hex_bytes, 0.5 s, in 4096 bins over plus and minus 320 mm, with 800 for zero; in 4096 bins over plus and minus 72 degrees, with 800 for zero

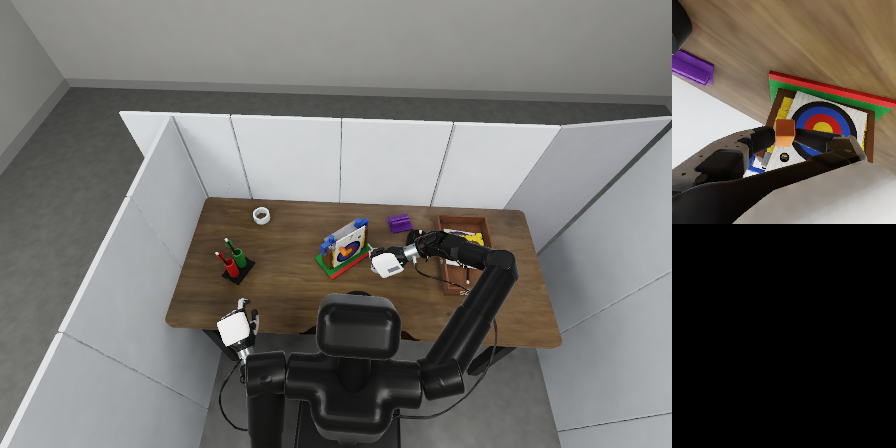R 145 1122 635, -27 68 68, -77 27 -58, 16, tips -5 125 180, -4 159 176, -14 122 115, -33 124 111, -52 127 109. L -287 1123 448, 15 51 85, -44 -74 52, 25, tips 9 120 180, 7 164 176, 17 124 115, 36 124 110, 55 128 108. Camera 1253, -1 82 57, 100 1 0

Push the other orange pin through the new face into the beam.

7B281283A8047F37EEFFF800800800800800800800800800800800800800800800800800800800800800B2B800800800800800800800800800800800800800800800
